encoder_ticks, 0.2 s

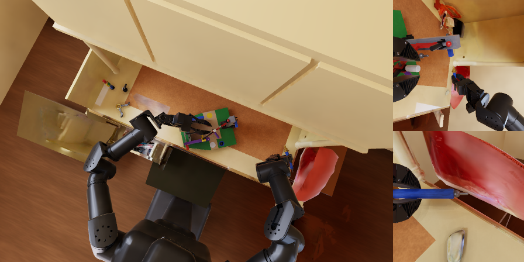R joints 65 -157 -21 -76 66 -37 28, 588 -435 42, 45 -53 -72, -41 59 -69, 16. L joints -51 43 -51 -88 47 16 -47, 550 34 169, 20 -94 -27, -98 -21 0, 22. Camera 413 46 1126, 11 4 -99, 38 -93 0
2787,257,1809,1180,2801,1622,2372,16,1464,2535,1472,1052,2582,2225,1513,22

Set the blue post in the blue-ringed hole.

2768,259,1812,1173,2802,1613,2372,0,1464,2535,1472,1052,2582,2225,1513,23
